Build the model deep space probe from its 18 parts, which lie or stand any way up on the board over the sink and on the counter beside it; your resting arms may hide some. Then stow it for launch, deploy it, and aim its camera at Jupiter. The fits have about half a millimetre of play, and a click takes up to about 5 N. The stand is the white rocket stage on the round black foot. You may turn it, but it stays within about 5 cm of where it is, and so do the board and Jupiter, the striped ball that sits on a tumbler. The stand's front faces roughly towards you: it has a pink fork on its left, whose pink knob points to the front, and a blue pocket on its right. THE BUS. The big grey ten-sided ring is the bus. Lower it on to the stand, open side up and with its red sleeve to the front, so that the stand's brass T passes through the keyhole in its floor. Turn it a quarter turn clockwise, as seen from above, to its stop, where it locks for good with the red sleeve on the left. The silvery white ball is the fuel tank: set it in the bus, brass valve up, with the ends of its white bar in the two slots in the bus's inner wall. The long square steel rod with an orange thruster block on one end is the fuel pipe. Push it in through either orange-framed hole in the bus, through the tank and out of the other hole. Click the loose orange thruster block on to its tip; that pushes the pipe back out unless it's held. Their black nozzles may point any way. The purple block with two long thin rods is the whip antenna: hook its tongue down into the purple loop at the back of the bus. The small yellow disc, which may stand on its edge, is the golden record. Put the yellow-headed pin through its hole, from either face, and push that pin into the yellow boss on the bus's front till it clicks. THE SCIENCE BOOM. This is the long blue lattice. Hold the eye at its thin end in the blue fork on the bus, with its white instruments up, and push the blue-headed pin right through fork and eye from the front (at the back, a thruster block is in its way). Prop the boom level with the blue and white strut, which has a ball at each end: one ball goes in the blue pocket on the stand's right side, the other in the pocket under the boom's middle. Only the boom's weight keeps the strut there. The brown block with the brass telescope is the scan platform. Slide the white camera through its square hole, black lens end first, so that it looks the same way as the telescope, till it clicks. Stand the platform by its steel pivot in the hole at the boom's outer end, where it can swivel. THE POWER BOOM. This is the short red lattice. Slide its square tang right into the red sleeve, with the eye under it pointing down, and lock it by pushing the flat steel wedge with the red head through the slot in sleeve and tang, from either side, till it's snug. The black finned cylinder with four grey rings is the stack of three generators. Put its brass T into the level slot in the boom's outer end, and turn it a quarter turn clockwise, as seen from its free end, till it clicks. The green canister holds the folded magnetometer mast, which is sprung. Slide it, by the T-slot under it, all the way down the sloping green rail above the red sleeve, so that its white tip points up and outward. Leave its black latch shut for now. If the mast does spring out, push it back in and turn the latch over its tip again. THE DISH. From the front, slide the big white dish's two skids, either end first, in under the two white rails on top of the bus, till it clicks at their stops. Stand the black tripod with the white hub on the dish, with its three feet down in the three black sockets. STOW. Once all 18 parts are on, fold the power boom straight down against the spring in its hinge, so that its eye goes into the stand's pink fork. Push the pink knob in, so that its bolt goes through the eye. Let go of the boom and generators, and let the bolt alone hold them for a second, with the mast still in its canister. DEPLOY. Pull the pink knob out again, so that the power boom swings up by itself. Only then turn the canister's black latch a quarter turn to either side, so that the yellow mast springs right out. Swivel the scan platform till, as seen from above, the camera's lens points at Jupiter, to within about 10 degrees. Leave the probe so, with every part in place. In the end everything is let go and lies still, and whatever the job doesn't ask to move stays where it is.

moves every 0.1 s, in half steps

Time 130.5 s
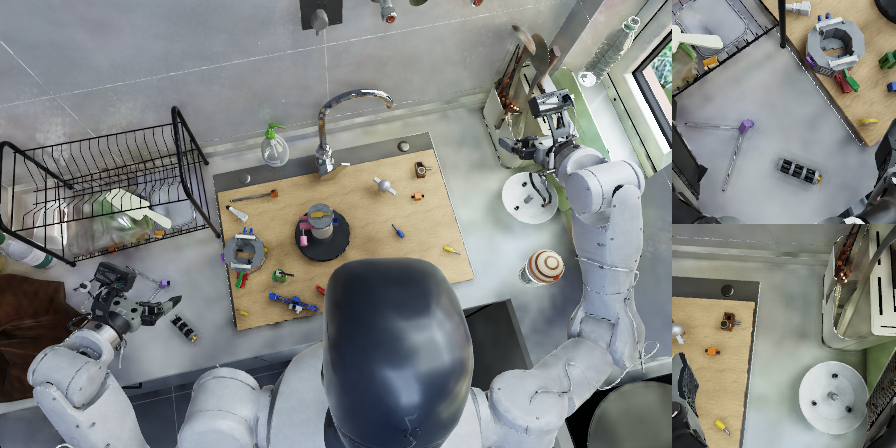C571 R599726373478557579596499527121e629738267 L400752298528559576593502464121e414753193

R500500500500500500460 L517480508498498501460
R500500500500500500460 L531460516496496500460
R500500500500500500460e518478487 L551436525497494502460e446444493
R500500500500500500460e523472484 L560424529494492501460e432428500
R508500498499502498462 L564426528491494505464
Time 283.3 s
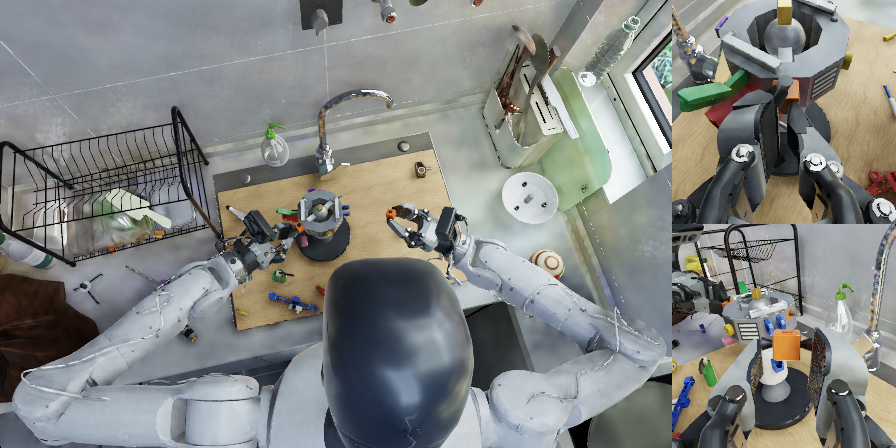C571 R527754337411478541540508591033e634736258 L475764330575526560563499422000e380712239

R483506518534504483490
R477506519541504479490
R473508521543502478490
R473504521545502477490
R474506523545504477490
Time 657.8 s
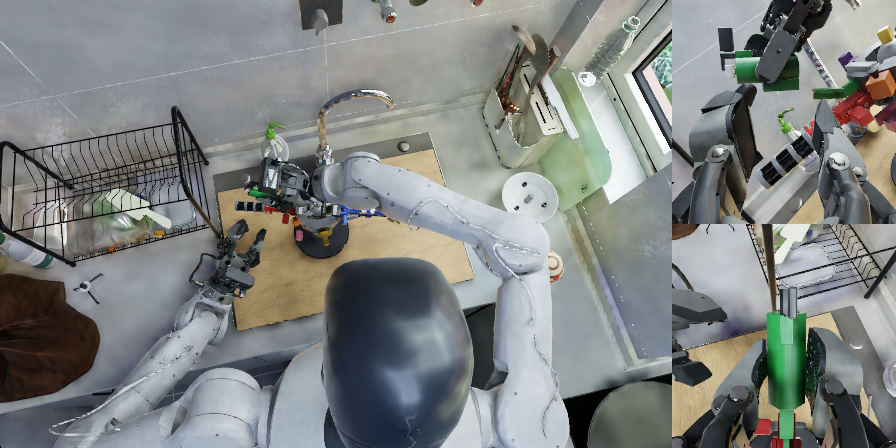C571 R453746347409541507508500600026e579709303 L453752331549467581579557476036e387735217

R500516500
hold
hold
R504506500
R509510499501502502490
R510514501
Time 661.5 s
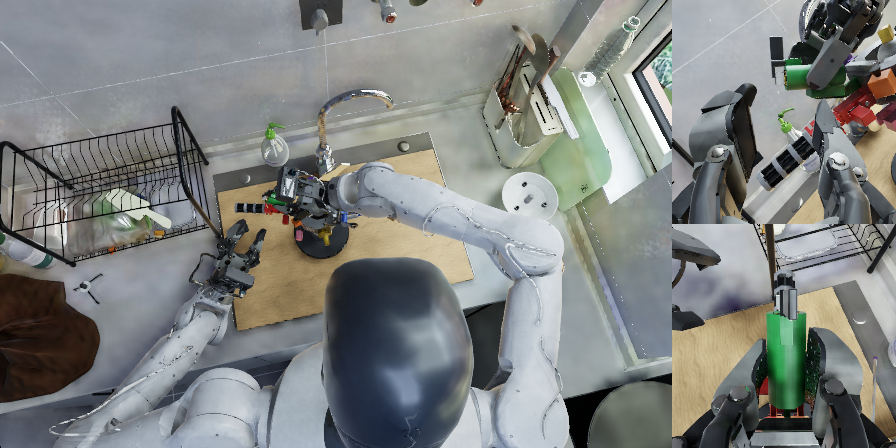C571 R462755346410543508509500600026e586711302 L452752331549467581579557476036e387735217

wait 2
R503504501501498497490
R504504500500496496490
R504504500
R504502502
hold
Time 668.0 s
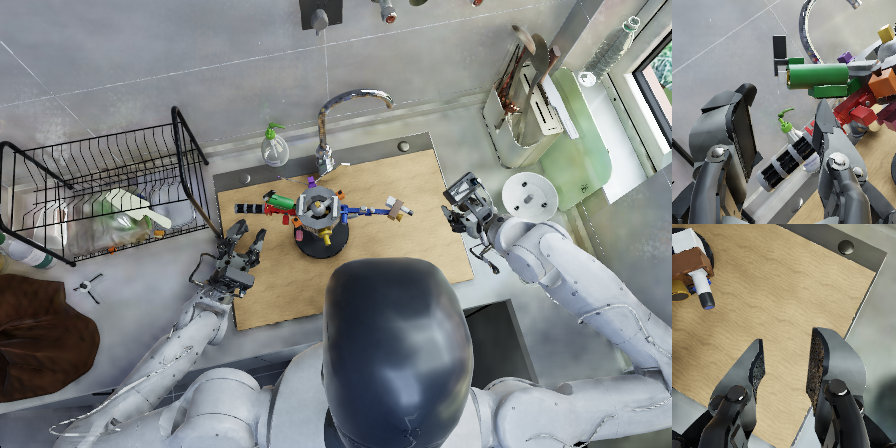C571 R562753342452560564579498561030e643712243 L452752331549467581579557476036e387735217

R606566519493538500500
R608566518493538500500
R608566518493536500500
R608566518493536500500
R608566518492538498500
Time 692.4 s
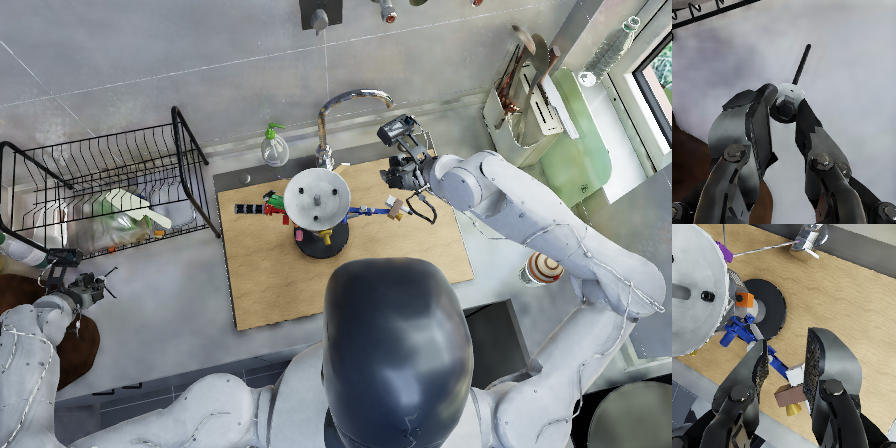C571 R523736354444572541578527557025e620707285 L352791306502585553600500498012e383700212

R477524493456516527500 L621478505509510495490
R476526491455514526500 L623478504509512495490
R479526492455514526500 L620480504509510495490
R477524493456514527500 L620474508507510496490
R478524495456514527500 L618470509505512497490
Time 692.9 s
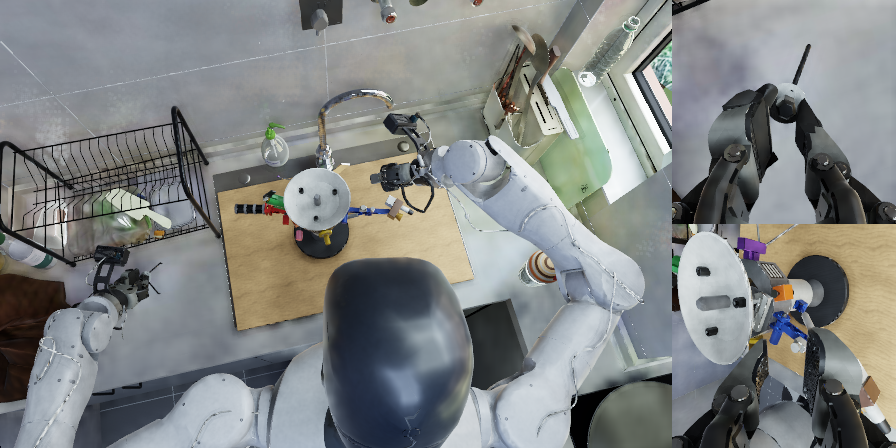C571 R518742352431569520572564528025e617715288 L382785307509581558599496489012e387698203

R478526495457514526500e482550509 L614458517503514498490
R480526494457514526500e483552506 L607448521502514499490
R480522491463510523500 L602436529500514500490
R483518496470508516500 L597432532498514501490
R489508497485504509500 L596428534499516503490
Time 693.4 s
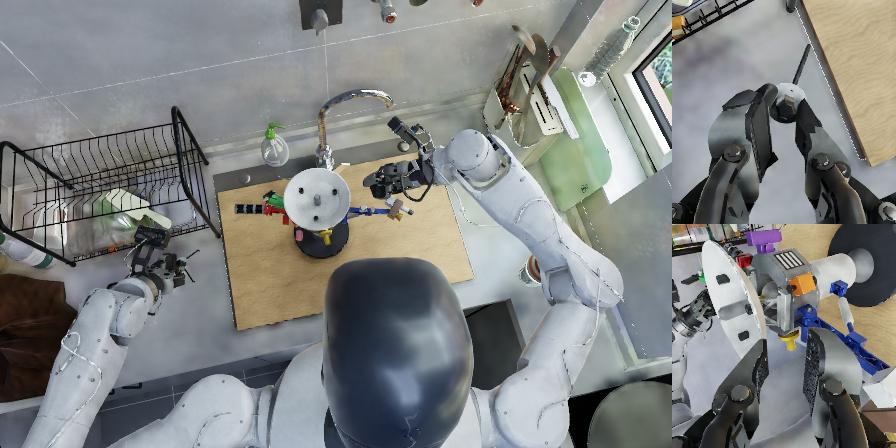C571 R514746350420560507560580499025e614724289 L408772313516582556598496478012e386699205

R494504499 L596428534499516503490
L596426534499516503490
L596426534498516504490
L598426533498516504490
L599428535499516503490
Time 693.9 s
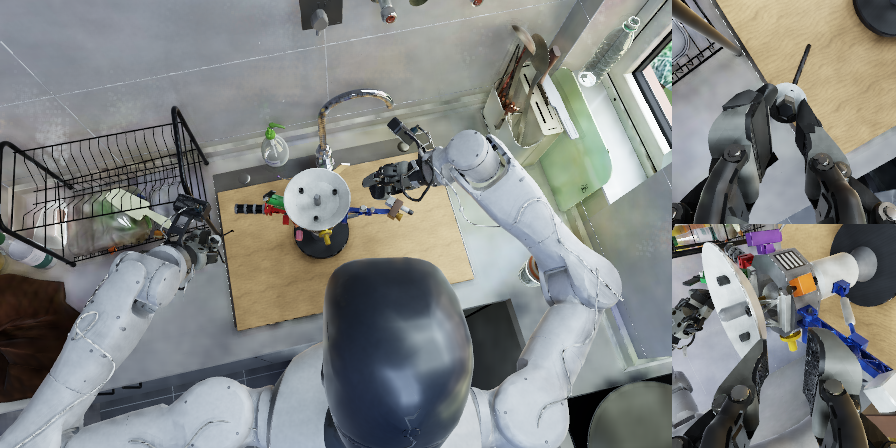C571 R513747350419559506559581498025e613725289 L431754321519584550594498467012e381702222

L598428533499516503490
L595428533499516503490
L596426534499516503490
L595426533498516501490
L597426532498516501490
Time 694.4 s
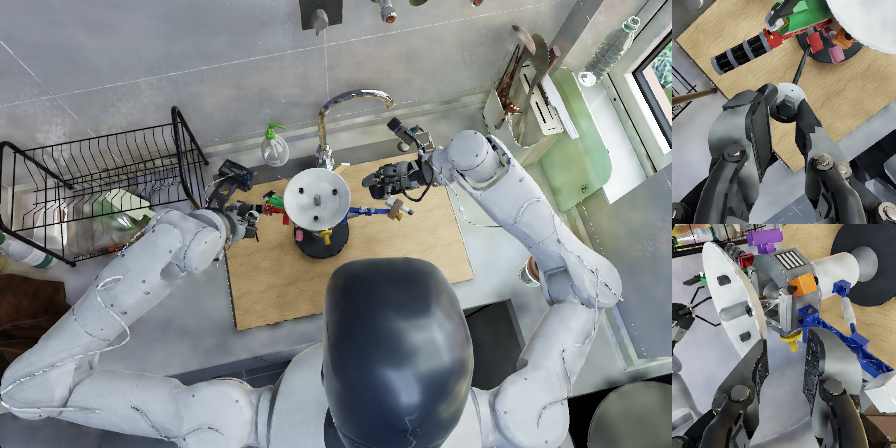C571 R513747350419559506559581498025e613725289 L455737329524586545589499455012e382701252

L595428533497516502490
L595428533498516504490
L595428533499514503490
L586438529498512501490e560438571
Re503488501 L578448527498512501490e559434553
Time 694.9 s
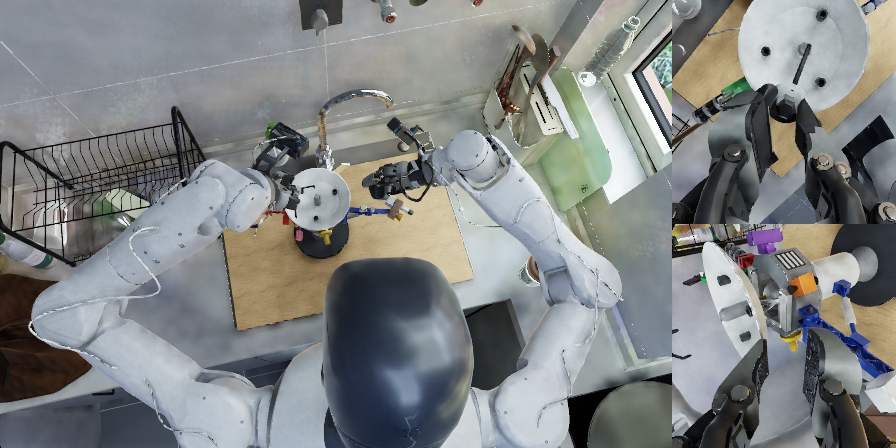C571 R513746350419558506558581498025e613725289 L478720337527588539583500444011e395692276

Re503488501 L555482525499508503490
R504502502 L544512518498506501490
R504500502 L525550510
L515574509e501500502
L507580503e498498497
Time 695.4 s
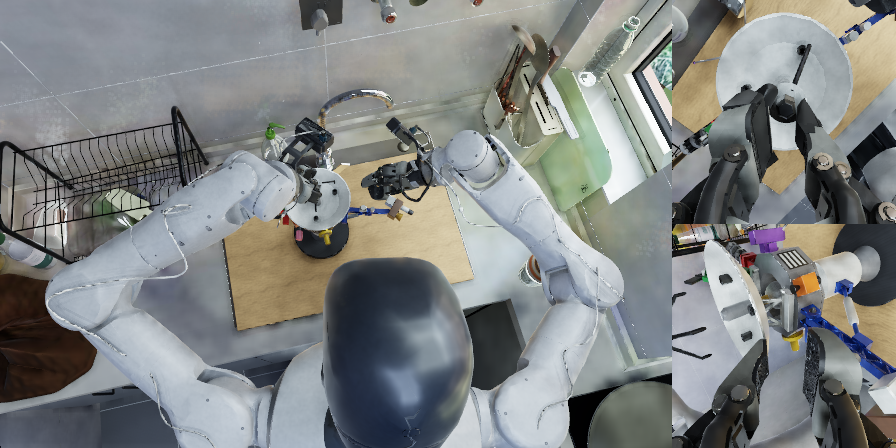C571 R513746350419559506559581498025e614724289 L486728341529588538581500441011e401688281

L500568500
L502538499
L501516497
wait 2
L500504500
L500508500
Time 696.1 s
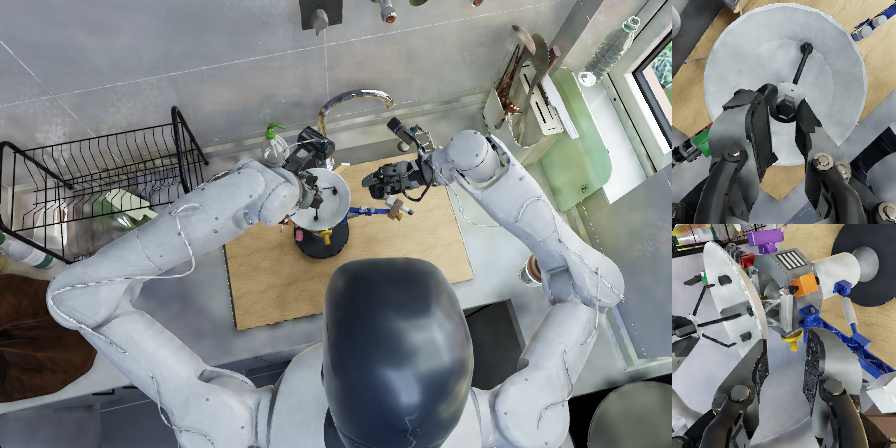C571 R513746350419559506559581498025e614724289 L487735342528588538581500441011e400689281

L500510500503500501490
L499510498
L501510497502502499490
L500508500
L499506498e498492497
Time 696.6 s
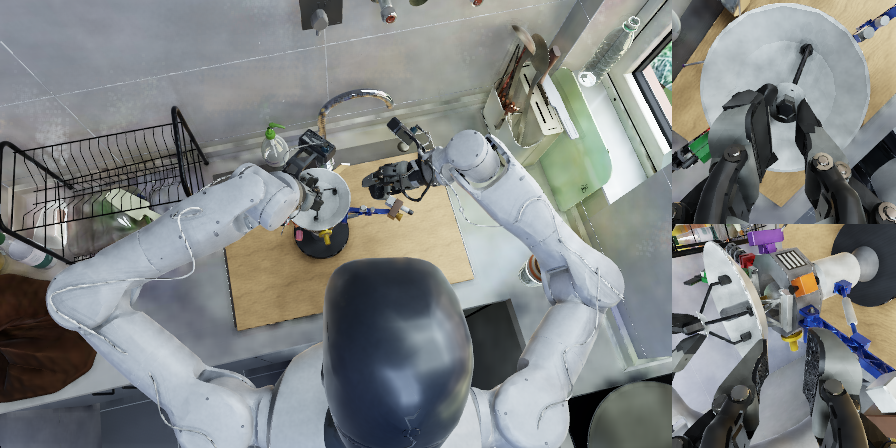C571 R513746350419559506559581498025e614724289 L487737342529587539580501440011e400690281

Le500490496
hold
hold
hold
L499502498501502502490
L499502498505504504490
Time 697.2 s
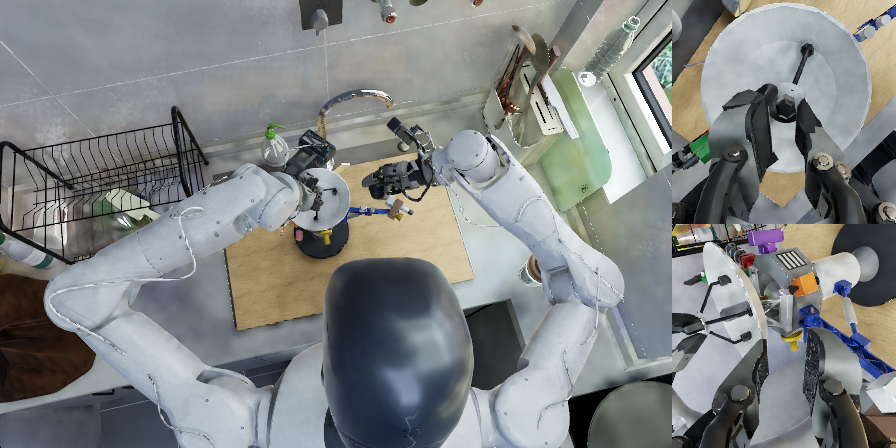C571 R513746350419559506559581498025e614724289 L487737342528587540580502440011e400689280

L499506498504504502490
L497510499
L497510499
L497512499
L497516499
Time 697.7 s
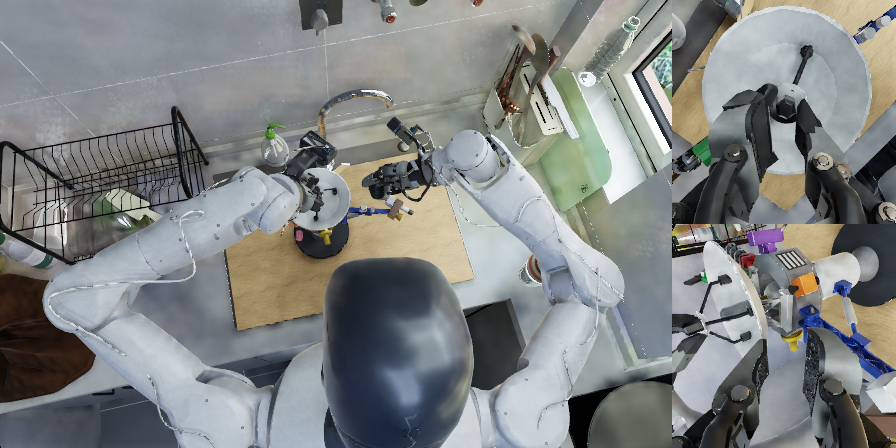C571 R513746350419559506559581498025e614724289 L487737342529586542579503438011e399689280

L496516498
L496514498
L496514498
L496514498
L496514498
L495514496
L495514496
L496514498
L498514497
L498512497
L498512497
L498512497
L498512497
L498512497
L498504497499500503490
L499496498
L500494500
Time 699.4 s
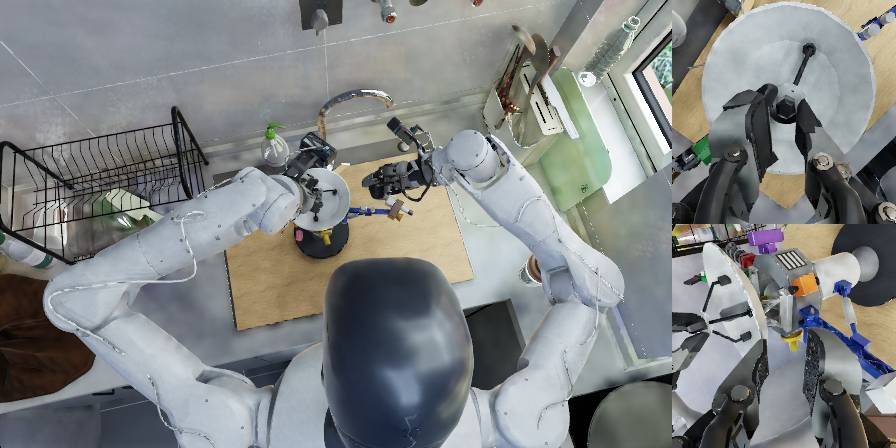C571 R513746350419559506559581498025e614724289 L486738342528587541579504438011e399689280

L501494502
hold
hold
hold
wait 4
L500502500503496501490
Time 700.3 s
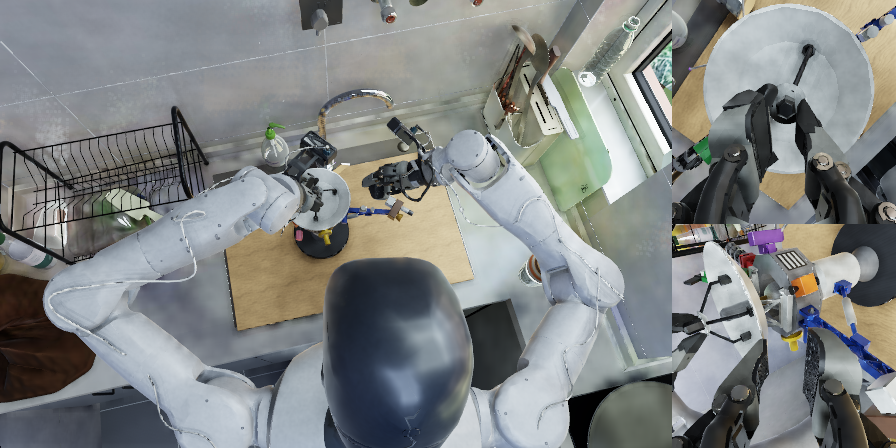C571 R513746350419559506559581498025e614724289 L486737342528586542579504439011e400689280

L500504500503494501490
L502506499
L500506500
L500506500500506500490
L500506500500510500490
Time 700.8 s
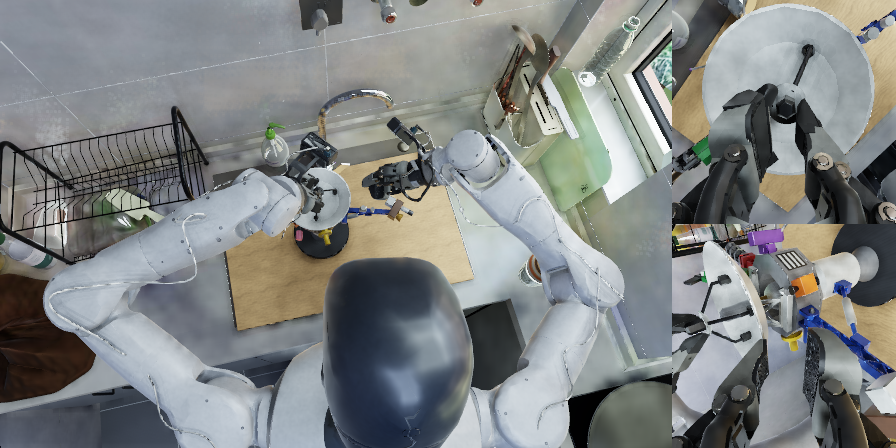C571 R513746350419559506559581498025e614724289 L487738342528586543579505438011e399689280

L498506501500508500490
L497506499500506500490
L498508501500500500490
L500510500500492500490
L500508500
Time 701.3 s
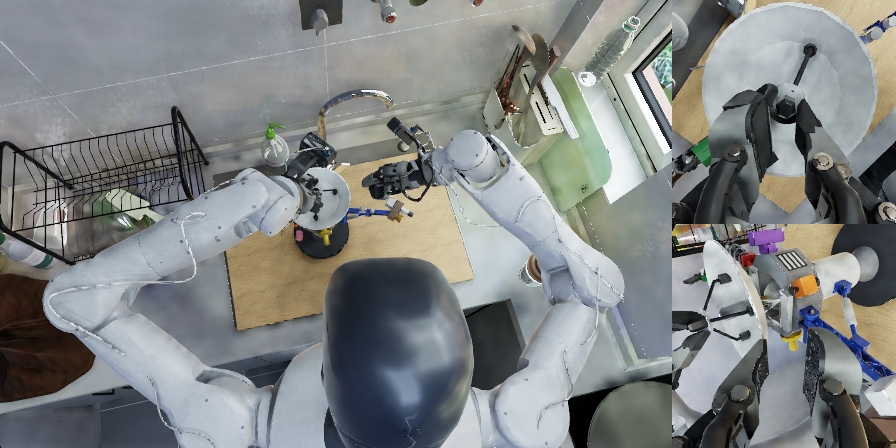C571 R513746350419559506559581498025e614724289 L486739342528586543579505439011e399689280

L499506498
L500504500
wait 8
L500504500
L500506500
L500504500
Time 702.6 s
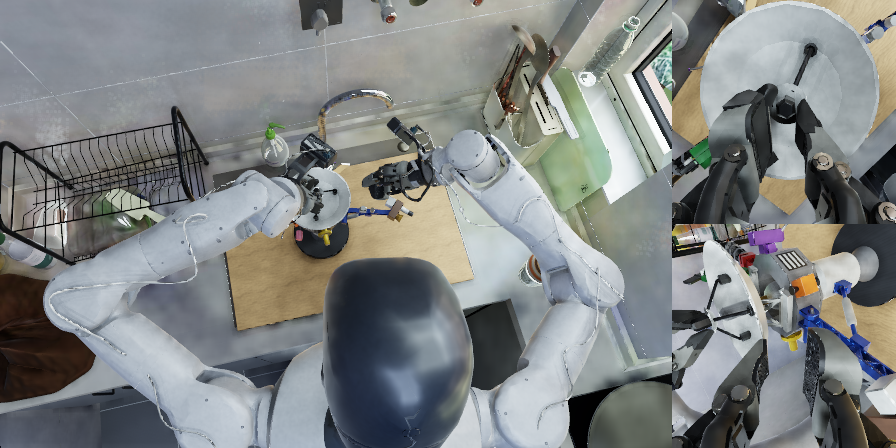C571 R513746350419559506559581498025e614724289 L487739342528586543579505439011e399690280

L498504501
L500504500
L500504500
L500504500
L500504500
L500504500
L500504500
L499504498
L499504498
L500504500
L500504500
L499504498
L499504498500500500514
L500504500500500500509
L499504498498500501506
L498504497
L498502497
L499502498
L499502498
L498502497
L498502497
L498502497
L498502497
L498502497
hold
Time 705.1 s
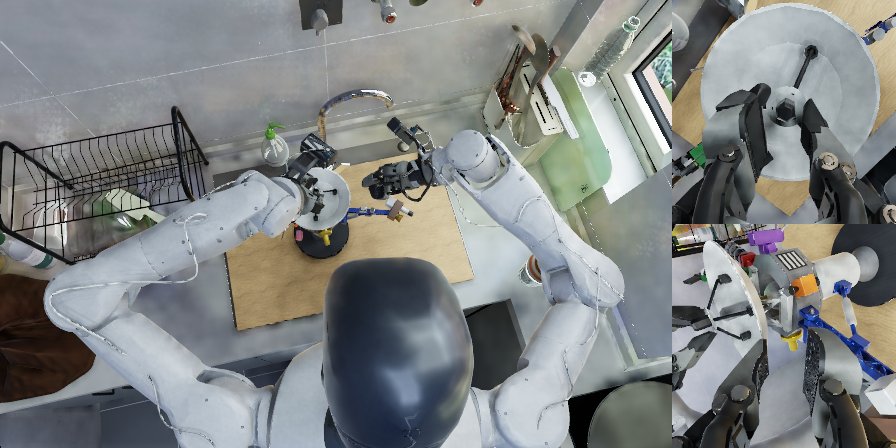C571 R513746350419559506559581498025e614724289 L487739342528586543579505439019e399690280

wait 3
L496488493
L490474487
L488454484
L487442482
L495460491
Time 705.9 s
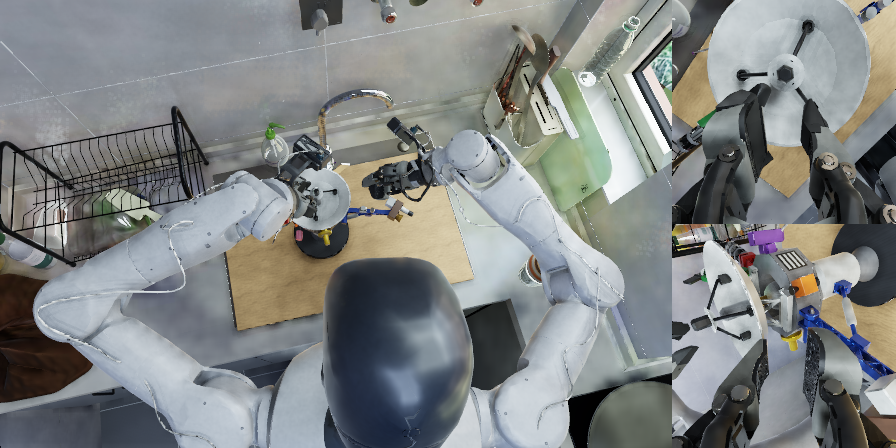C571 R513746350419559506559581498025e614724289 L483733338527587542579505439019e397688277

L501480502
L504492502
L502492503
L502492503
L502492503
L502492503
L504492502
L502494503
L502496503
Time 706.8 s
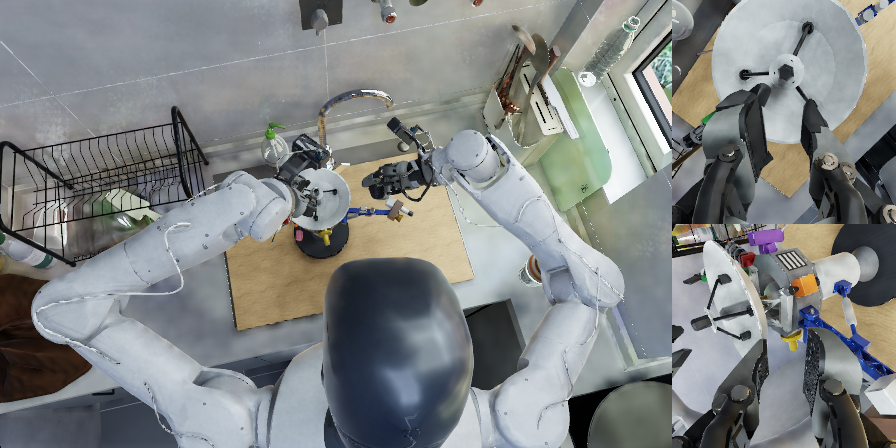C571 R513746350419559506559581498025e615724288 L483732338527586542579505439019e397687276

L501496502
L501496502
L502496503
L502496503
L501496502
L501496502
L501496502
L501496502
L502496503
L503498501
hold
R514498477503504498505 L501498502500500500481
R528498454508506498505 L501498502500500500481
R542496432512508497500 L501500502502500499492
R551496419513510499500
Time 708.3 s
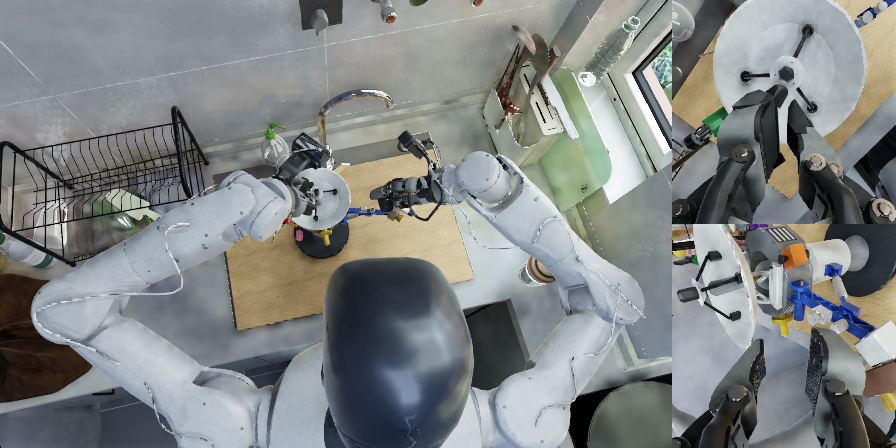C571 R519746340421559514560580500029e624724279 L483731338528586543579505439000e397687276

R558494408515510498500
R563498405516512495500
R554500408515514498500
R545506416514514501500 Le502488496
R518516435513516506500 Le501486494
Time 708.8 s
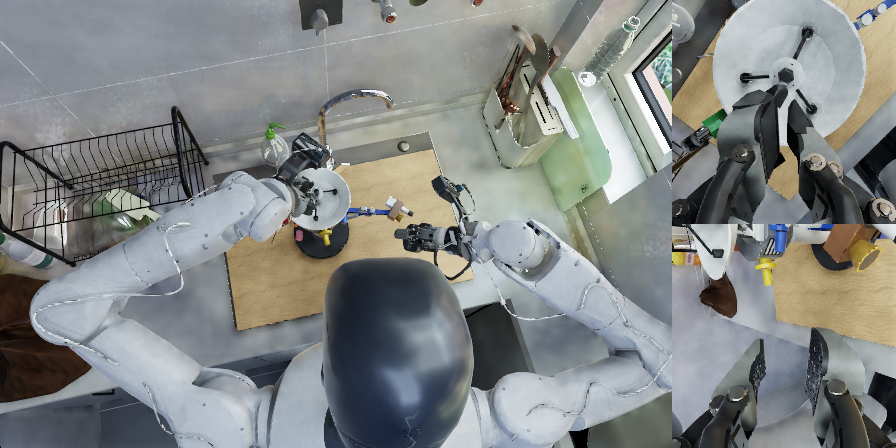C571 R530745320423555532560580505029e640723254 L483731338528586543579505439000e396687275

R498524452511518510500
R470536467505516516500 L487502494502500496500
R452542480503516520500 L473504491506500494500
R435548486500516523500 L451508486512498488500
R424550488501516525500 L440508483515496486500
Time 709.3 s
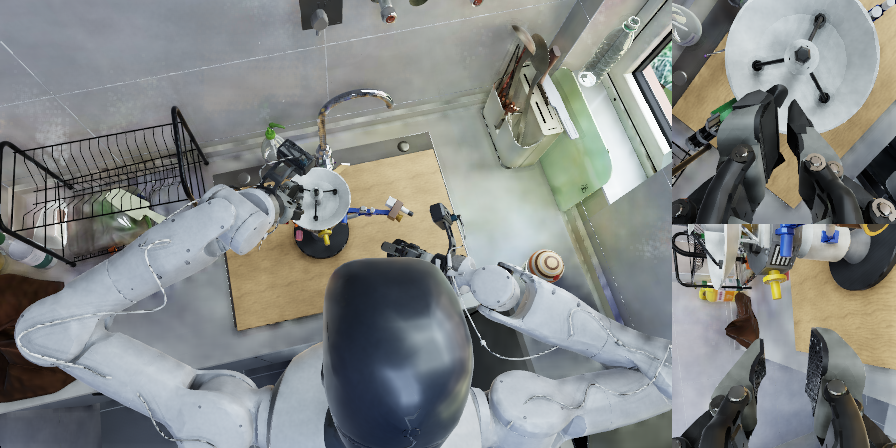C571 R521753317423539550546589502029e640727249 L477732336533581549579504439000e390691265

R414554490501518528500 L424514479517496482500
R408554491500518531500 L418516478521496480500
R400560491500520535500 L411530485516494481500
R395564494501522537500 L410538492515496482500
R392568492500522538500 L423556512508498486500
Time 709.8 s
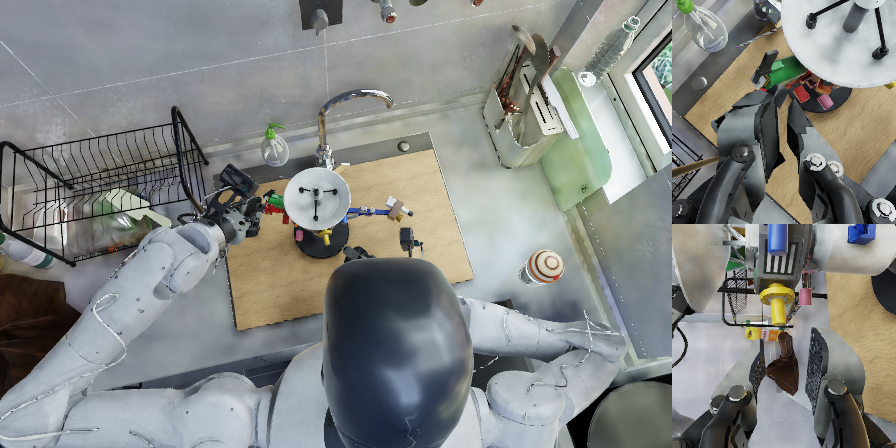C571 R499765319428513568519598501029e624753258 L457737334545564562580502441000e379704237

R394564495500522535500 L441570530500500488500
R407554501498516527500 L456580546493502493500
R418542508499512522500e399570489 L461586555491504496500
R437522527500508512500e423544498 L473574547490506499500
R449512536 L478562540490502499500
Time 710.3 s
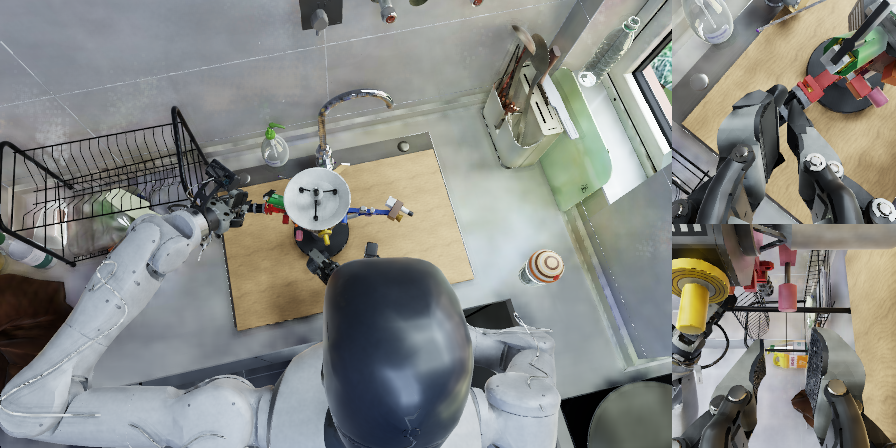C571 R480776322436500577501600500029e601771259 L447755345550564558578495438000e380704240

R475498527 L489534523
R490496511 L493514507
hold
hold
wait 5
R490500514 L496522500
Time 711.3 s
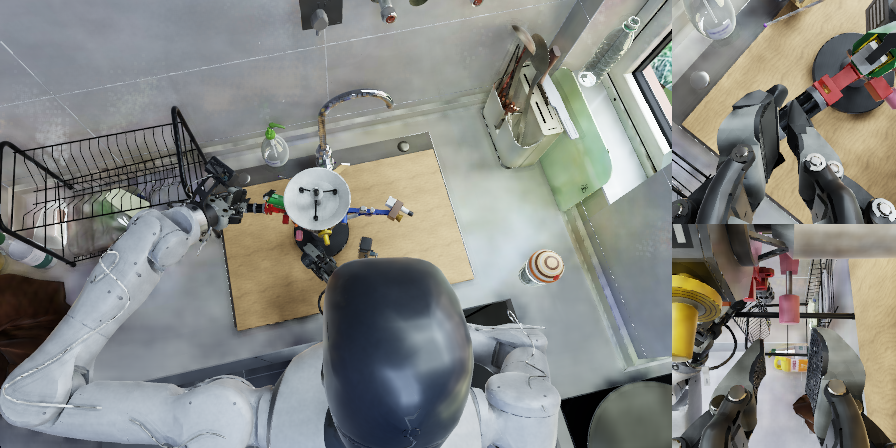C571 R477776325436500577500600500029e597772261 L446758347550565557578494438000e380704243

R476502526 L491540501501500502500
R475500527501500502500 L490554499499500498500
R479498523 L494552499499500494500
R484498519 L496556498499500491500
R486498516 L501556497498500489500
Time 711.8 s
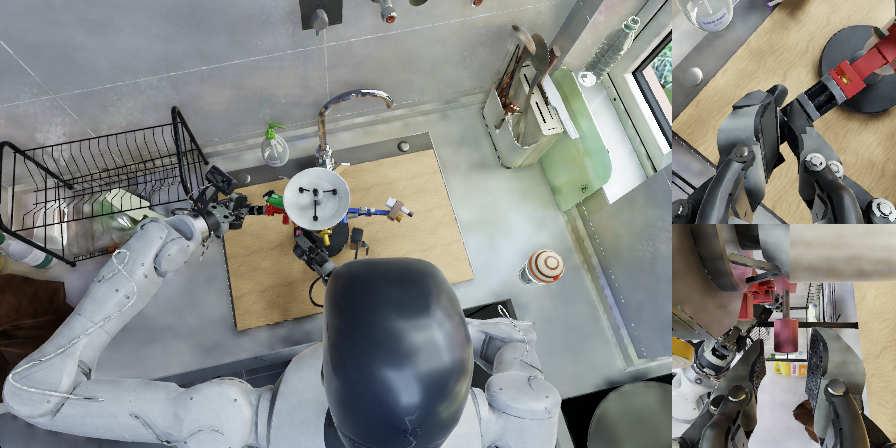C571 R472776331436500577500600500029e592772264 L445770348554562558577491437000e380705244

R493498507 L504558495496500490500
R497498502 L510556494496500490500
L517554494496500490500
L522552494496500490500
L525550491498500489500
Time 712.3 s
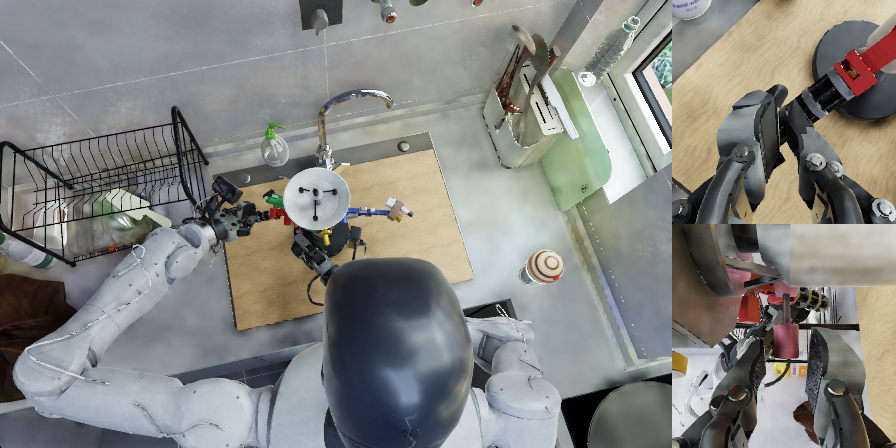C571 R471776332436500577500600500029e591772264 L449782347559557557576483438000e381707250

L530548491498500489500
L534546491496502490500
L536542490496502490500
L539538490495500489500
L540536489495500489500
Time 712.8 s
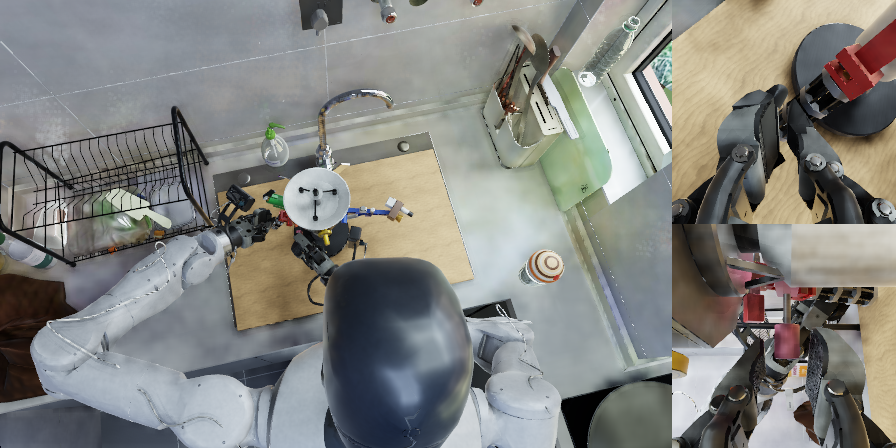C571 R471776332436499577499600500029e591772264 L458791346565551556574474438000e384710258

L543532490498500489500
L542528488498500492500
L533522489496500493500
L528512492499500494500
L520508495
